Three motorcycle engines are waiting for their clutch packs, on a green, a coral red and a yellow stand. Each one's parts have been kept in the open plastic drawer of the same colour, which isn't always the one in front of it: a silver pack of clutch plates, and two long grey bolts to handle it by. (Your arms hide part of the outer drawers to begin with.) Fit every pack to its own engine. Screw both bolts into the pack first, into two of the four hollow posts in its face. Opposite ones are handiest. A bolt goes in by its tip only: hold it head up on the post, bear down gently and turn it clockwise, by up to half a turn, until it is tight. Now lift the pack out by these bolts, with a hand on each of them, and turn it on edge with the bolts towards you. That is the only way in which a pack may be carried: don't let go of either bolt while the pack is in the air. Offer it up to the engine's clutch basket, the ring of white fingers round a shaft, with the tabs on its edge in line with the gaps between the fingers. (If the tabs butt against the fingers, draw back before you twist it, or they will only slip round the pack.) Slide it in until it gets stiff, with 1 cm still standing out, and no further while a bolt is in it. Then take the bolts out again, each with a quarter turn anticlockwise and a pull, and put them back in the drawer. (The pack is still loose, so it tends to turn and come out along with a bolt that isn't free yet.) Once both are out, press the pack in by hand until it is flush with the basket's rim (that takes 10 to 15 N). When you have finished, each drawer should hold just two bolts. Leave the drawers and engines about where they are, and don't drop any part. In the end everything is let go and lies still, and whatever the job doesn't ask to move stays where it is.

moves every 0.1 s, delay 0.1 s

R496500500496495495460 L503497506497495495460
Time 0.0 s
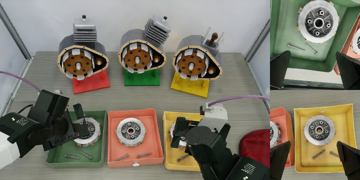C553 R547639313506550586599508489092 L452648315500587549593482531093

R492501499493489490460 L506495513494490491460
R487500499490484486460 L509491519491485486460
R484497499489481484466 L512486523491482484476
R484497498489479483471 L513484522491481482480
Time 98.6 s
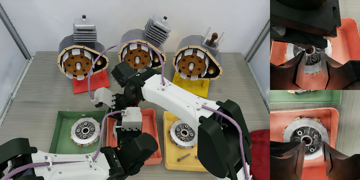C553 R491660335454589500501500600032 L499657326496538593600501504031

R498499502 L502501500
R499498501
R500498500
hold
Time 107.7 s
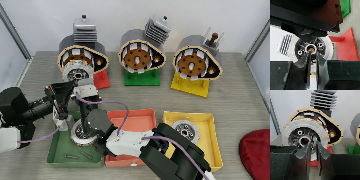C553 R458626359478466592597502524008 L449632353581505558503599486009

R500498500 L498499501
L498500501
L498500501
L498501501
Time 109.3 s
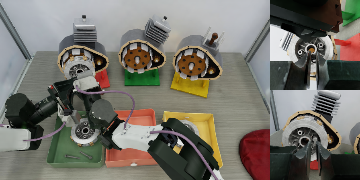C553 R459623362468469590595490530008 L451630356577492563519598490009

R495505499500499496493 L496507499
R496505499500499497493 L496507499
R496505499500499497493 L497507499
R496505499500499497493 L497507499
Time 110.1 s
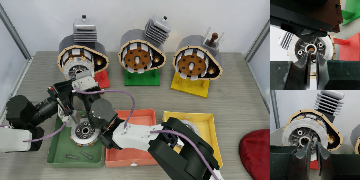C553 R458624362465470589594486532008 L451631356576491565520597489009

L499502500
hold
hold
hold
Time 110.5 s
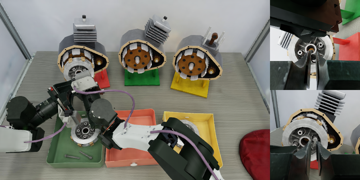C553 R458624362465470589594486532008 L450632356576491565520597490009

R500500501 L499501501501500501492
R499501502501501502493 L498501501
R499501503 L498501502
R499501503 L498502503
R499504504 L498503504
R499505505 L498505504
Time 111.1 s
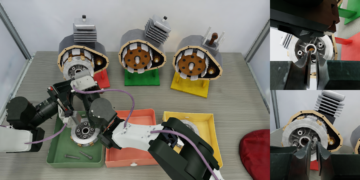C553 R458623362465469589594486532008 L450631356575490565519598493009

R499506505 L498505505
R499506506 L498505506497500500492
R499507506 L498505506497501500492
R499506505 L498505505496501500492
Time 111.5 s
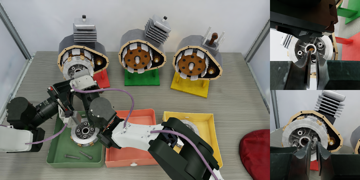C553 R457623363465470589594485532008 L450631356575489565519598494009

R500506505 L499505505496501500492
R500506504 L499505504496501500492
R500506504 L499505504496501500492
R500506504 L499505504496501499492
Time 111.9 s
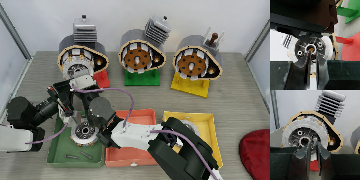C553 R457623363466469589594485531008 L450631356575490565519598494009

R500506504 L499505504496501499492
R500506503 L499505504496501499492
R501506503 L499505504496501499492
R501504502 L500503502
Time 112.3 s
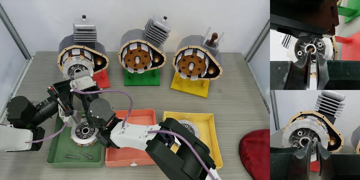C553 R457624363467468589594487531008 L450632357575491566519598492009

hold
hold
hold
hold
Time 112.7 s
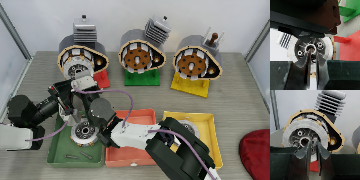C553 R457625364466468589594487531008 L450632358575492565519598491009

hold
hold
hold
hold
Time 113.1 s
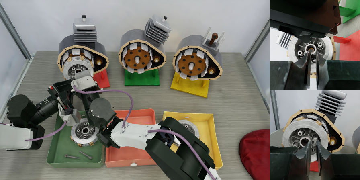C553 R457625364466468588594487532008 L450632358575492565519598490009

hold
hold
hold
hold
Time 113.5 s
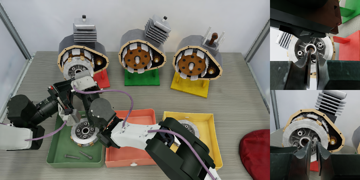C553 R457625364466468589594487532008 L450633358575492565520597489009

R501498500 L501498499
L501498499
R501498501500500502493 L501497501502500502492
R501498504500500503493 L501497503502500504492
R500498505500500503493 L500497504502500504492
R500498506 L499497505501500504492
R498499506 L498498506
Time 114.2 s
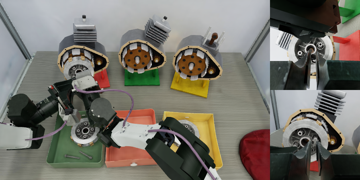C553 R457625364466468589594488532008 L450633358576493564518598490009

R498499506 L497498506
R497499507 L497498507
R497500508 L497499508
R497500507 L497499507
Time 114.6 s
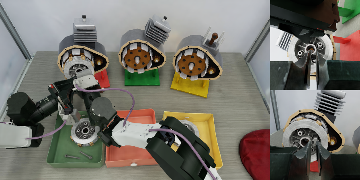C553 R457625365466469589594489532008 L450632359577493564517598490009

R497500506 L497499506
R497500505 L497499506
R497500505 L497499506
R497500504 L497500505
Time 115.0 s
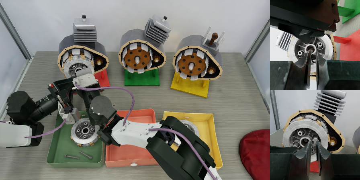C553 R457625366466469589594489532008 L450632359577494564517598490009

R498501502 L499500503
hold
hold
hold
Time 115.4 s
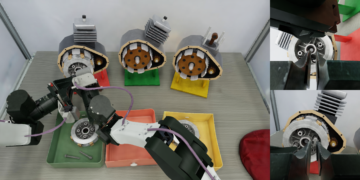C553 R457625367466468589594489532008 L449632360576494565516598490009

hold
R500501502 L500501503
R499502505501500501493 L499501505501499500492
R499502507 L499502507
R498502508 L499502508
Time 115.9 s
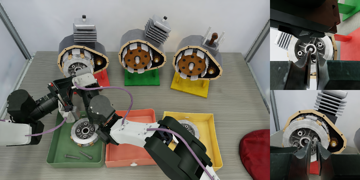C553 R456626368467468589594490531008 L449633361576495565516598490009

R497500507 L499500508
R497500508 L498500509
R497499505 L498499506
R497499503 L499499503
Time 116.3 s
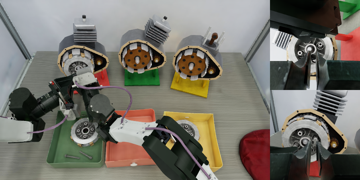C553 R456627370468467589595490531008 L448634364576494565516598490009

R497499500
R497499500
R497499500
R497499500
R497499500
R498499499
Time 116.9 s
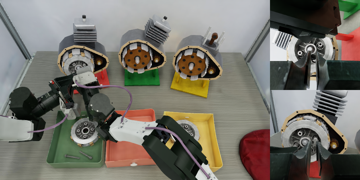C553 R456626370468466589595490531008 L448634364576494565516598491009

R498500499
R498500499
R498500499
R498500499
hold
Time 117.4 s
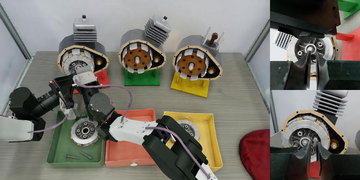C553 R456626370467466588595490531008 L448634364575494565516598491009

R500500500500499500525
R500500500500499500525
R501500500500500500522 L501499499500500500522
R502512502497502496500 L503499499501500501522
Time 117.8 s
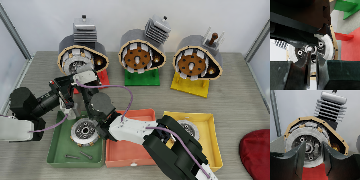C553 R455622370467461586594493533031 L448634364575494565516598491009

R501521499495502494500 L504499499501501501520
R500524495494502493500 L511507494497505500500
R502525491494502493500 L512508493497506500500
R506527489493502493500 L512508493497506500500
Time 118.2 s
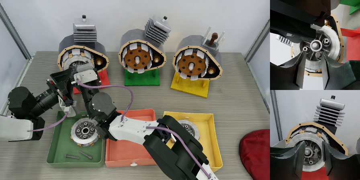C553 R456619369468458585594495533032 L446632366572492569516599495030

R512528484493502492500 L512508493497506500500
R518528481493503492500 L512508493497506500500
R529524489493504492500 L512508493497506500500
R538519499494505493500 L512508493497506500500
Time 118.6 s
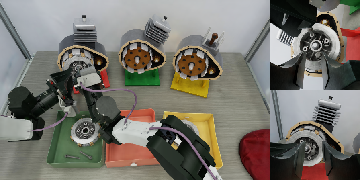C553 R459619365466459585594494534032 L446632366572492569516599495030

R543516508494506494500 L511508493497505500500
R547516513494507493500 L509508494495500502500
R551519518493507493500 L508508495494495504500
R548523516492507492500 L506508496492491506500
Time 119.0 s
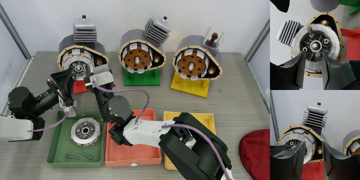C553 R470613364469458585595495532032 L447632366573492568515599495030

R546525515492507492500 L503506497492487507500
R544526514492507492500 L497507499491484507500
R543528513491507492500 L495512500490482507500
R545528515491508492500 L495511499491482507500
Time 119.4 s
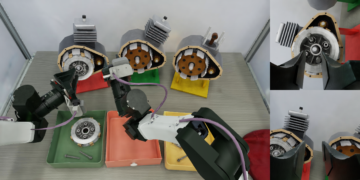C553 R484609367474457586596494526032 L449631365567499575510599493030

R546528515491509493500 L494511499492481508500
R545528515491509493500 L493511498492482508500
R546530515490510493500 L492511498492481508500
R547530516489511493500 L491510498492481508500
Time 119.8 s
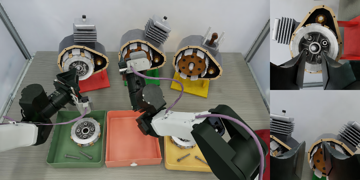C553 R499606371481456588598495519032 L450632366553507584504599489030

R546531516489511493500 L491510498493481508500
R546531516489512493500 L491508498494481509500
R547534517488513493500 L491505498495481509500
R546536517487514493500 L490502498495481509500
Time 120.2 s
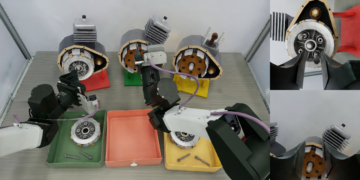C553 R511602374488455588599496511032 L450634365541514590499599485030

R548536517487515493500 L490498499497481508500
R549536517486517493500 L490494500498481508500
R548537517486517493500 L490493501499482508500
R537541515485515493500 L491494500499485506500
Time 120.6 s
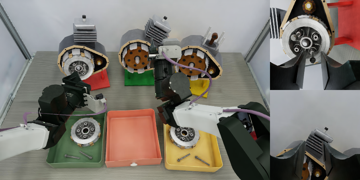C553 R525598378499453588600498500032 L450635365524520595493598481030

R532542514484514493500 L491496500499487505500
R528543513484513492500 L492498499499488505500
R527541513484513492500 L494499500499490505500
R527538512485513492500 L496500500498491504500
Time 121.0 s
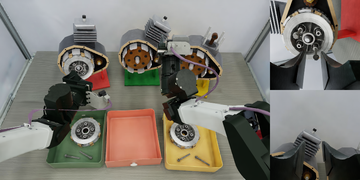C553 R531598380504454589600498494032 L448634365514520597491598482030

R524537511485513493500 L497502501498492504500
R521536510485511493500 L497503500498493503500
R519535510486511494500 L498504500498494503500
R519534510486511494500 L498503500498495503500
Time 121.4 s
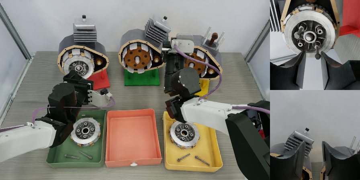C553 R536598381509456589599498489032 L448634365507520598490598481030

R519533511487511494500 L499502500498495503500
R518534510486510493500 L500501500498496502500
R515536510486509493500 L500502500498497502500
R513538509486508493500 L500503500498498502500
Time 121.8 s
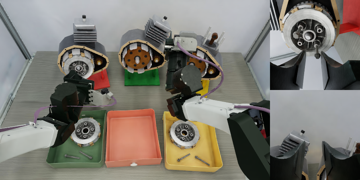C553 R539597382513455589599498485032 L447633365504520598489597481030

R510538508486507494500 L500503500498498501500
R509538508486507494500 L501503500
R509538507486507494500
R509537507486507494500
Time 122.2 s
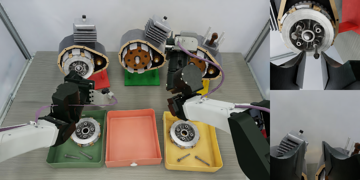C553 R539597382514456589599498484032 L448634365502521598488597479030

R508536507487506494500
R505532506488504494500
R503527505491502495500
R500523503493501496500
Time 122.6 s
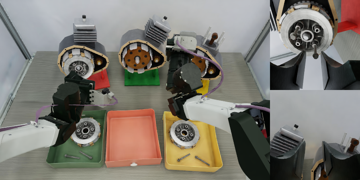C553 R542602383517462591598493479032 L447634365502522598487597479030

R498517502496500498500
R498510501
R497506501
R497504501
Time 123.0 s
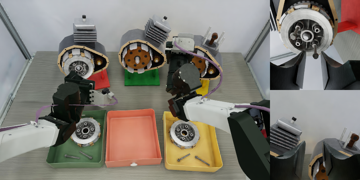C553 R542605383517465592597491479032 L447634365502522598487597479030

R498502501
R498500500
R498498499
R499497499
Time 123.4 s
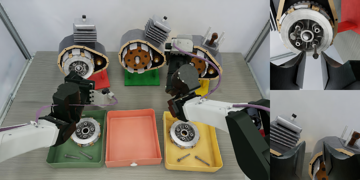C553 R542607384517466593597490479032 L447634365502522598487597479030

R499496499
R499496499
R499497499
R499497499
R500497500
R500498500
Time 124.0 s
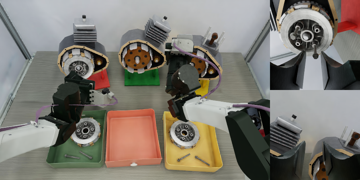C553 R542606384517466592597490479032 L447634365502522598488597479030

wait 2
L498501501
L496503502
L496503502
L496502501
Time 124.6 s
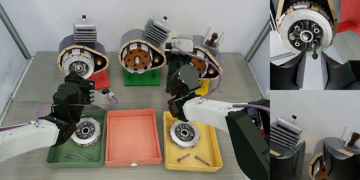C553 R542606384517466592597491479032 L447635365502522598488597478030

L497500501
L497499500
L496500500
L496500500
L497500500
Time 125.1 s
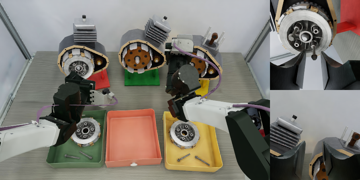C553 R542606384516465592597490479032 L448635366502522598488597479030

L496501500
L496502499
L497502499
L499502499
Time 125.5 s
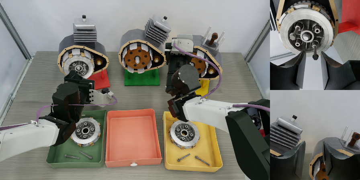C553 R542606384516465592597491479032 L447634366502521598488597480030

L500503498
L500502498
L500503498
L500502499
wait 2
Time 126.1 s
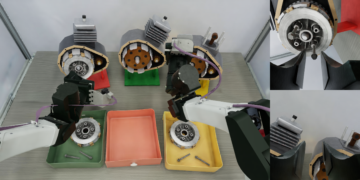C553 R542606384516465592597491479032 L447635366502521598488597479030

hold
L500500499499500501470
L500500500499500500470
L500500500499500500480
L500500500499500500491
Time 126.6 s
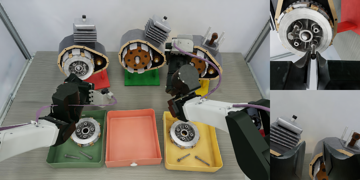C553 R542606384516465592597491479032 L447635366502521598488597479009

L500500500499500500491
L500500500499500500491
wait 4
L502499498502499493491
L504499497504497486491
L504499497506496479491
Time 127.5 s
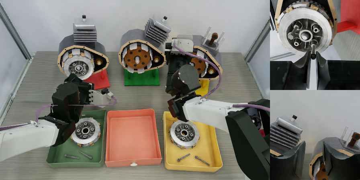C553 R542606384516465592597491479032 L447635366502521598490597479009

L502499498508495474491
L502499498509494471491
L502499498510494470491
L502499498511494470491
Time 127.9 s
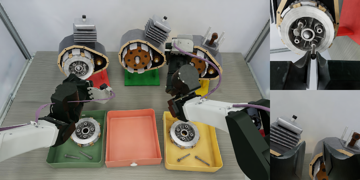C553 R542606384516465592597491479032 L447634366502517599513598483009

L502500499511493469491
L502500499511493469491
L502500499511493469491
L502500498511493469491
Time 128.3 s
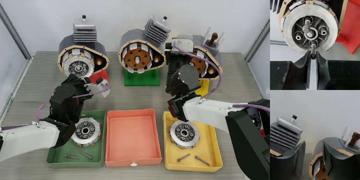C553 R542606384516465592597491479032 L447634366499510599538592491009

L502500498511493470491
L501500498511493469491
L501500498511493469491
L501500499512493469491
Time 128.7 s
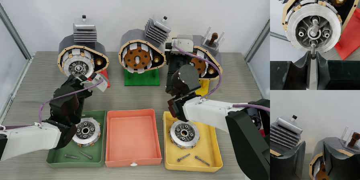C553 R542606384516465592597491479032 L447633365496505600557582498009

L501501499512493469491
L501501499512493468491
L500501499511493468491
L500501499511493468491
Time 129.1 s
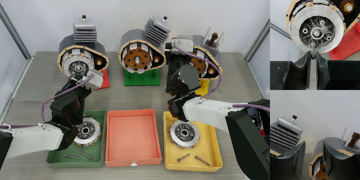C553 R542606384516465592597491479032 L447633365489499599576565509009

L500501499511494468491
L500501499511494469491
L501501498511494469491
L502502498509495477491
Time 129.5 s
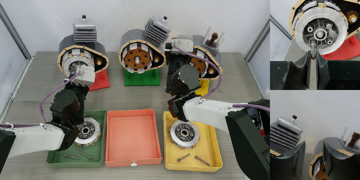C553 R542606384516465592597491479032 L447632365483497598589542517009

L502502498507497484491
L502502498505498490491
L503502499504499494491
L502502498503499495491
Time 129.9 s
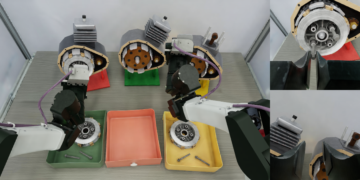C553 R542606384516465592597491479032 L447632365479496598593528522009

L503502499503499496491
L503502499503500497491
L502502499
L502501499
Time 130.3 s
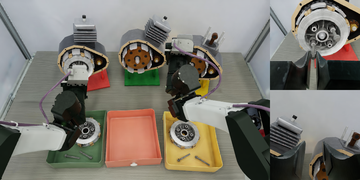C553 R542606384516465592597491479032 L447632365477493597594524524009

L502501499
L502501499
hold
hold
